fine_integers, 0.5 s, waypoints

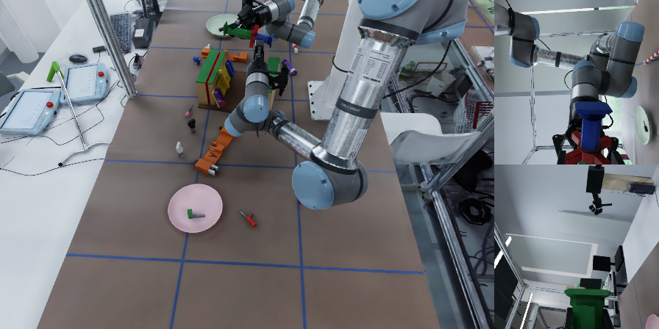R 476 41 385, 70 71 3, 8 -4 -100, 31. L 376 139 380, -1 -100 4, 3 -4 -100, 50. Camera 377 1112 1026, 3 -58 -82, -100 -4 0
47596,4144,38549,-14868,5391,-6806,3114,37578,13889,38006,381,21626,-22560,4961

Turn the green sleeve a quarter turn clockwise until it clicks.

47581,4164,38488,-14888,5384,-6722,0,37422,13864,37379,881,21389,-22317,5034
